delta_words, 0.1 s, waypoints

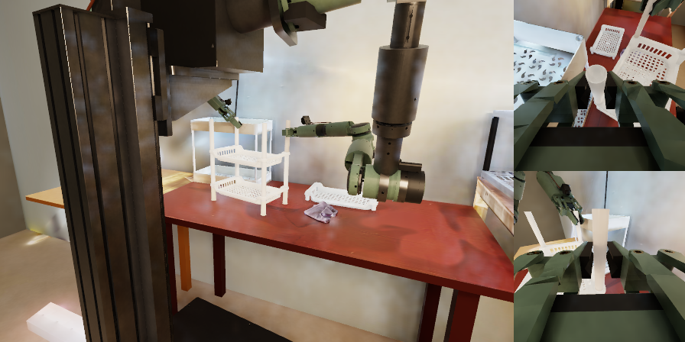R 124 136 1151, -55 14 83, 83 1 55, 18. L -82 122 1311, 71 70 -8, -12 0 -99, 16. Camera 429, 0 24 97, 100 -1 0

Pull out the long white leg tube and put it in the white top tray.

R left 2 up 1 ccw 1 close 18 L right 0 tipleft 1 close 16
